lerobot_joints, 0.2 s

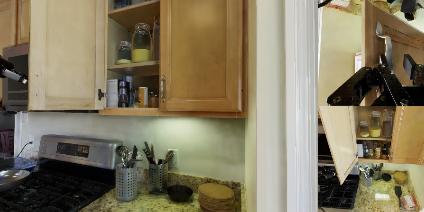R joints -65 -47 87 -77 -11 87 80, 464 353 608, 50 -71 -49, 81 58 0, 32. Camera 18 -440 512, 91 42 1, 42 -91 1
{"j1.pos": -65.3, "j2.pos": -47.2, "j3.pos": 87.4, "j4.pos": -77.1, "j5.pos": -11.4, "j6.pos": 87.2, "j7.pos": 79.9, "grip.pos": 36}

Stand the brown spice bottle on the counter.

{"j1.pos": -60.9, "j2.pos": -47.9, "j3.pos": 86.2, "j4.pos": -78.1, "j5.pos": -10.2, "j6.pos": 86.1, "j7.pos": 80.3, "grip.pos": 37}
